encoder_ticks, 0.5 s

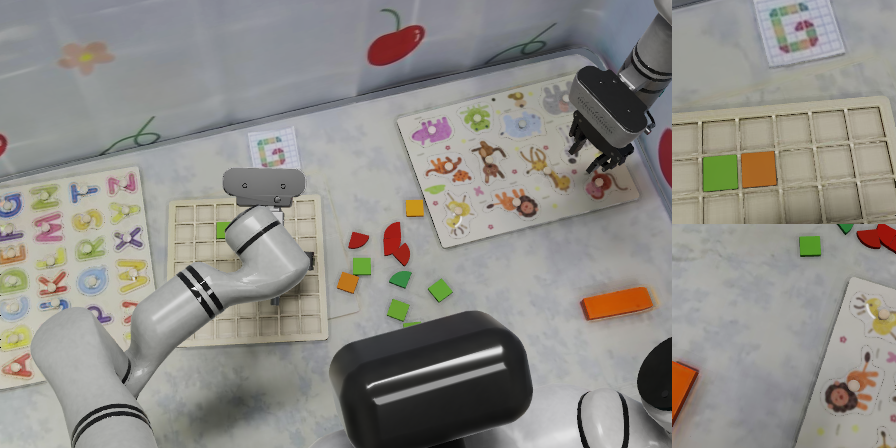R joints 52 68 -119 -34 -90 -92 59, 374 -380 132, -6 16 -98, 94 35 0, 30. L joints -57 -107 129 80 138 79 -230, 373 51 39, 27 -9 -96, -31 -95 0, 24. Camera -47 97 1212, 36 -11 -93, -28 -96 0
2643,2819,695,1666,1024,1006,2725,30,1398,826,3518,2956,3621,2949,-574,24

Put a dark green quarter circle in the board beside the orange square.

2643,2819,695,1666,1024,1006,2725,30,1380,828,3494,2885,3601,2935,-558,20
